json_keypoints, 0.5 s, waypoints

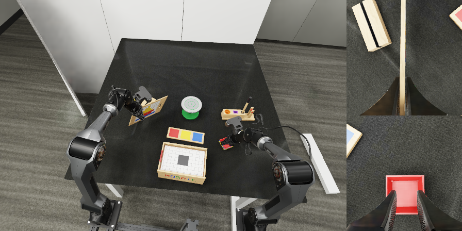R 373 -252 78, 40 19 -90, 43 -90 0, 24. L 435 224 194, 35 -13 -93, -73 -66 -18, 4. Camera -137 33 999, 57 2 -82, 6 -100 2
{"right": {"points": [325.1, -274.5, 185.9, 363.3, -232.1, 78.0, 382.0, -272.0, 78.0]}, "left": {"points": [392.4, 239.7, 304.7, 426.1, 216.1, 191.4, 443.5, 231.9, 195.8]}}

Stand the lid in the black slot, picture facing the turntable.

{"right": {"points": [325.2, -274.4, 186.0, 363.5, -232.4, 78.1, 381.9, -271.7, 78.1]}, "left": {"points": [488.3, 319.7, 268.2, 536.1, 262.2, 173.8, 545.2, 279.6, 169.9]}}
